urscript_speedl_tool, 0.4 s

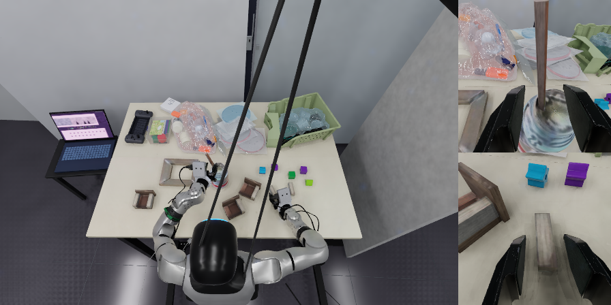R 194 1012 441, -30 41 86, 95 2 32, 39. L -88 862 505, 26 26 93, 95 -25 -20, 37. Camera 1034, -1 84 55, 100 1 0

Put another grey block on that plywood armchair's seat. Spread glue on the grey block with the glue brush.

speedl(in_tool([-0.006, 0.001, 0.007, -0.01, -0.01, 0.02]), a=5) # right
rq_move(255) # right
speedl(in_tool([-0.001, -0.004, 0.044, 0.02, -0.01, 0.00]), a=5) # left
rq_move(255) # left
